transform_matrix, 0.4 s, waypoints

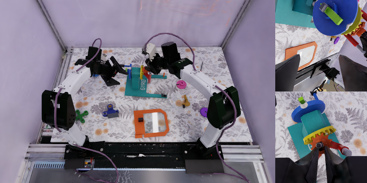R 403 -24 217, 46 71 -53, 87 -48 12, 14. L 359 120 185, 36 -61 -71, 35 -61 71, 70. Camera -194 15 965, 51 2 -86, 1 -100 -1
right matrix: 0.166 0.870 0.464 0.403 0.518 -0.477 0.710 -0.024 0.839 0.122 -0.530 0.217; gripper: 0.014
left matrix: 0.865 0.353 0.357 0.359 0.502 -0.613 -0.610 0.120 0.003 0.707 -0.707 0.185; gripper: 0.070

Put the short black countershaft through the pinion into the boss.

right matrix: 0.144 0.867 0.477 0.402 0.504 -0.479 0.719 -0.027 0.852 0.137 -0.506 0.241; gripper: 0.011
left matrix: 0.865 0.353 0.357 0.359 0.502 -0.613 -0.610 0.120 0.004 0.707 -0.707 0.185
